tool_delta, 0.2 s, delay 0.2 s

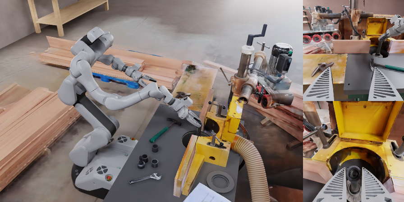R 316 1128 1389, 76 65 -10, -14 1 -99, 44. L 7 1090 1819, 85 39 -34, -37 -1 -93, 119. Camera 1288, 0 56 83, 100 0 0

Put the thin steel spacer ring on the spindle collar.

R495501507500494499456
